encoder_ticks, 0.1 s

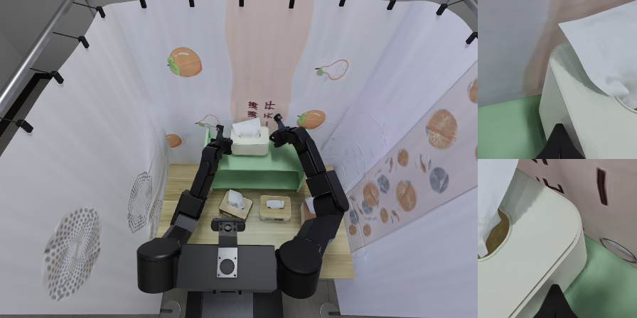R joints -57 31 39 -70 -69 15 68, 610 -170 368, 42 57 -71, 63 -74 -23, 0. L joints 37 0 -21 88 23 10 -60, 600 29 361, 78 -40 -48, -33 -92 22, 0. Camera -113 -35 1358, 52 1 -85, 2 -100 0
1403,2397,2492,1255,1258,2215,2821,0,2466,2052,1812,3046,2307,2167,1364,0

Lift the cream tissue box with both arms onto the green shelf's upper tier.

1420,2375,2502,1243,1259,2225,2809,0,2457,2062,1799,3040,2316,2153,1377,0
